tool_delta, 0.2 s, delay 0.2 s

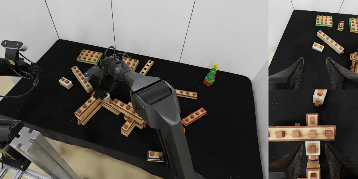R -131 644 507, -24 96 16, 56 0 83, 46. L -399 511 520, 10 74 66, 99 0 -14, 48. Camera 736, 0 77 63, 100 0 0

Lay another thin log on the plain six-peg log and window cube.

R493505472501498502501 L500500500500500500501
